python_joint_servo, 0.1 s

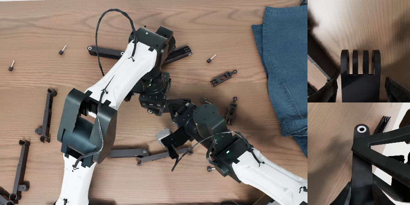R joints 37 77 27 18 -3 -98, 293 -24 115, 66 54 -53, 34 41 85, 19. L joints -31 129 108 -82 18 -105, 311 12 94, -32 -17 -93, 93 -25 -27, 52. Camera 30 19 907, 34 1 -94, -2 -100 -2
right.servo_j([0.647, 1.344, 0.467, 0.323, -0.050, -1.705])
right.gripper.move(0.019)
left.servo_j([-0.545, 2.245, 1.893, -1.425, 0.313, -1.830])
left.gripper.move(0.052)

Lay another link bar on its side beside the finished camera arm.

right.gripper.move(0.011)
left.servo_j([-0.538, 2.248, 1.912, -1.437, 0.308, -1.831])
